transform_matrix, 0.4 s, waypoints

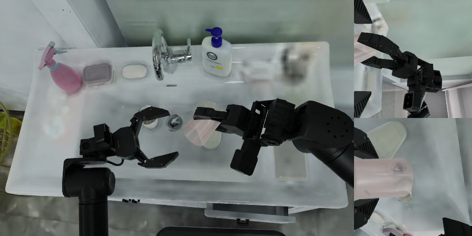R 443 44 68, 28 62 -74, 19 72 67, 69. L 389 109 132, 25 -97 1, -97 -25 -7, 108. Camera 153 5 866, 35 14 -93, 5 -99 -14
right matrix: -0.942 0.185 0.279 0.443 0.324 0.717 0.617 0.044 -0.086 0.672 -0.735 0.068; gripper: 0.069
left matrix: -0.066 -0.965 0.254 0.389 -0.012 -0.254 -0.967 0.109 0.998 -0.067 0.005 0.132; gripper: 0.108

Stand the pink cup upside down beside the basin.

right matrix: -0.821 -0.096 0.564 0.509 0.087 0.953 0.289 -0.073 -0.565 0.286 -0.774 0.071; gripper: 0.056
left matrix: -0.058 -0.965 0.255 0.389 -0.013 -0.255 -0.967 0.109 0.998 -0.059 0.002 0.132
